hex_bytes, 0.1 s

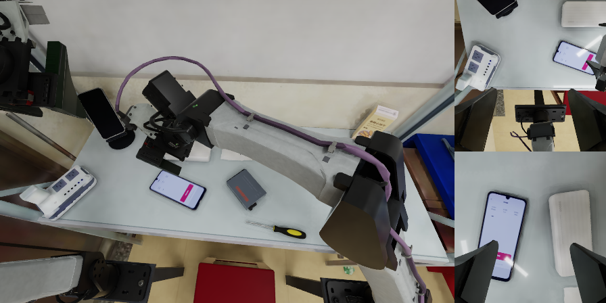R -164 432 259, -64 75 17, 22 -3 97, 86. L -323 242 246, 5 88 47, 100 -1 -8, 86. Camera 541, -3 85 52, 100 3 0

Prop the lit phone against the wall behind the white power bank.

77974E8817DA790852000800800800800800800002
